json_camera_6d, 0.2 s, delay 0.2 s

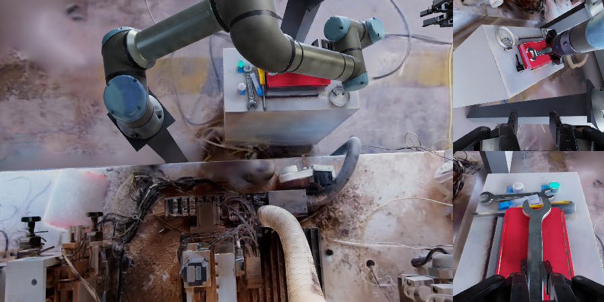R 278 -306 1468, -58 22 78, -6 -97 23, 21. L 666 -446 1331, -79 13 60, -59 -44 -68, 42. Camera 1658, 0 -16 -99
{"right": {"position": [0.278, -0.306, 1.468], "rotation": [-0.810, -0.087, -0.580, -0.057, -0.973, 0.225], "gripper": 0.021}, "left": {"position": [0.666, -0.446, 1.331], "rotation": [-0.182, 0.886, -0.426, -0.588, -0.445, -0.676], "gripper": 0.042}}

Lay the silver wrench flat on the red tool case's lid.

{"right": {"position": [0.276, -0.303, 1.477], "rotation": [-0.809, -0.095, -0.580, -0.047, -0.973, 0.226], "gripper": 0.040}, "left": {"position": [0.666, -0.446, 1.331], "rotation": [-0.181, 0.887, -0.424, -0.587, -0.444, -0.677], "gripper": 0.042}}
